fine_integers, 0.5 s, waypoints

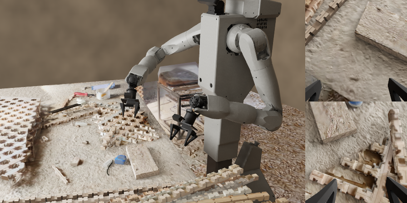R 586 -73 143, 32 56 -76, 87 -49 0, 63. L 458 303 132, 60 24 -76, 37 -93 -1, 89. Base. Head 0 58. Camera 1146 1643 885, -36 -87 -34, -92 38 0
58608,-7270,14311,-22952,-13468,-8458,6282,45847,30320,13204,-27819,-5274,-10155,8945,0,0,0,0,10179

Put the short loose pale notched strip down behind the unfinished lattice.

58616,-7279,14311,-22972,-13453,-8480,6270,45847,30294,13210,-27825,-5273,-10158,8945,2390,-1,0,0,10192
